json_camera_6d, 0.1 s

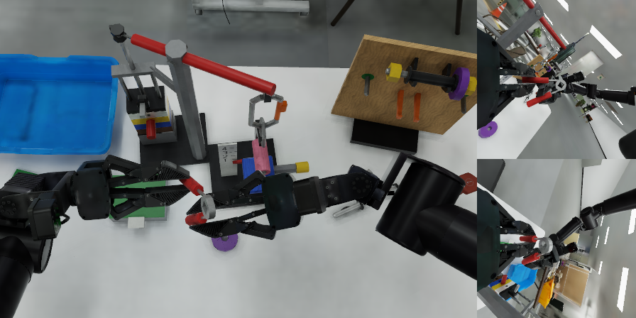R -63 93 726, -95 22 20, -20 -97 10, 17. L -90 36 741, 99 -8 9, 5 96 28, 17. Camera 1012, 0 -33 -94
{"right": {"position": [-0.063, 0.093, 0.726], "rotation": [-0.217, -0.053, -0.975, -0.204, -0.974, 0.098], "gripper": 0.017}, "left": {"position": [-0.090, 0.036, 0.741], "rotation": [0.111, 0.274, -0.955, 0.054, 0.958, 0.281], "gripper": 0.017}}

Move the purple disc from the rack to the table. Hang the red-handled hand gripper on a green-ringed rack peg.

{"right": {"position": [-0.063, 0.092, 0.727], "rotation": [-0.216, -0.052, -0.975, -0.205, -0.974, 0.098], "gripper": 0.004}, "left": {"position": [-0.090, 0.036, 0.741], "rotation": [0.112, 0.275, -0.955, 0.055, 0.958, 0.282], "gripper": 0.003}}
